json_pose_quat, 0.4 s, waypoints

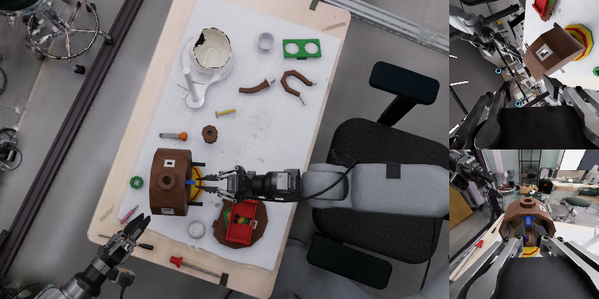R 462 -219 205, 76 53 -37, 58 -82 1, 18. L 511 -72 234, 1 -97 -26, 38 24 -89, 56. Camera 399 -233 1037, 8 -11 -99, -78 -62 1
{"right": {"position": [0.462, -0.219, 0.205], "rotation": [0.166, -0.789, -0.254, -0.534], "gripper": 0.018}, "left": {"position": [0.511, -0.072, 0.234], "rotation": [0.123, 0.150, 0.779, -0.596], "gripper": 0.056}}

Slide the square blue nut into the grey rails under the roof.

{"right": {"position": [0.458, -0.223, 0.197], "rotation": [0.169, -0.790, -0.249, -0.534], "gripper": 0.000}, "left": {"rotation": [0.123, 0.149, 0.779, -0.597]}}
